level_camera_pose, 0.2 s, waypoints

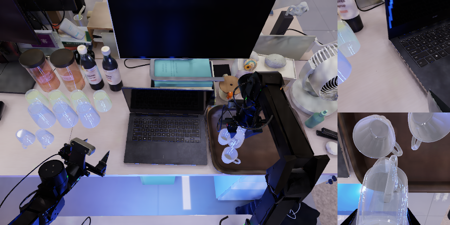R 258 701 324, -2 98 -19, 100 2 2, 43. L -233 734 289, 39 36 85, 89 8 -44, 87. Camera 847, 2 86 51, 100 -2 0
R564675331498598481600502502043 L442684322539536585589508456087

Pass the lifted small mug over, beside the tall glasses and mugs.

R548674329493598483598504480000 L452680320548537580583510446087
